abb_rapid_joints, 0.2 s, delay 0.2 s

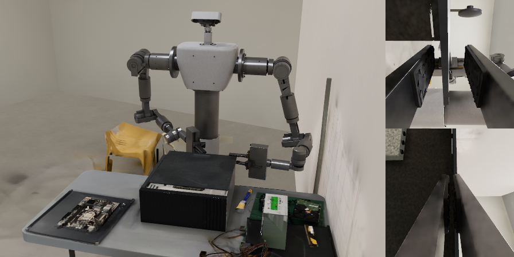R joints 80 -87 -130 -93 18 -6 -111, 285 44 147, 79 62 -2, 2 1 100, 2. L joints -87 -73 99 -97 -106 85 -2, 331 195 155, -9 -100 0, 1 0 100, 28. Camera 2066 426 943, -91 -22 -34, -24 97 0
T_ROB_R: MoveAbsJ [80.3,-86.7,-130.0,-92.6,17.5,-6.4,-110.8], vmax, fine, tool0;
T_ROB_R: g_MoveTo 2.3;
T_ROB_L: MoveAbsJ [-86.7,-73.4,98.8,-97.4,-105.7,84.5,-1.8], vmax, fine, tool0;
T_ROB_L: g_MoveTo 27.9;

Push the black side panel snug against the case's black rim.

T_ROB_R: MoveAbsJ [84.5,-87.7,-128.9,-91.3,18.4,-3.9,-109.9], vmax, fine, tool0;
T_ROB_R: g_MoveTo 0.0;
T_ROB_L: g_MoveTo 27.5;
